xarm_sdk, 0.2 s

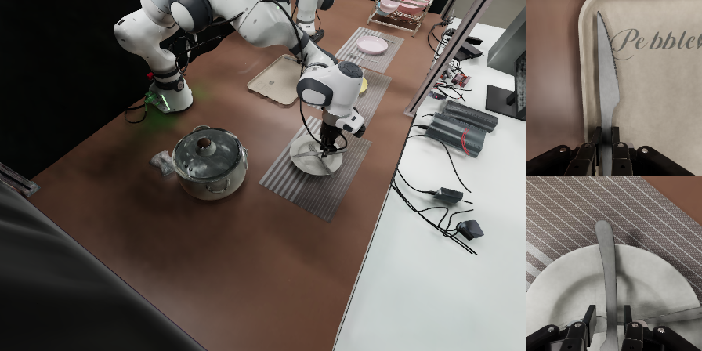R 735 -474 49, 1 0 -100, 59 -81 0, 32. L 355 93 21, 0 1 -100, -11 -99 -1, 14. Camera 825 -1094 762, -28 47 -84, 86 52 0
right.set_servo_cartesian([735.3, -473.9, 49.4, 179.8, -0.4, 35.9])
right.set_gripper_position(307)
left.set_servo_cartesian([355.1, 92.6, 21.4, -179.7, 0.1, -6.2])
left.set_gripper_position(135)

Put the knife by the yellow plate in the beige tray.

right.set_servo_cartesian([735.0, -473.6, 49.5, 179.9, -0.4, 36.0])
right.set_gripper_position(0)
left.set_servo_cartesian([355.0, 92.6, 21.4, -179.7, 0.1, -6.2])
left.set_gripper_position(262)
